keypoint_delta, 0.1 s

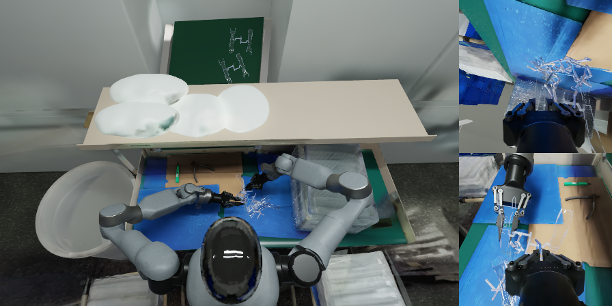R 64 1259 531, -63 77 -10, -11 4 99, 7. L 45 1244 450, 93 36 -2, -8 26 96, 21. Camera 1368, -2 85 52, 100 2 0

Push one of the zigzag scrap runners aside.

R499500499499500507501500494 L499516500501496480498507521
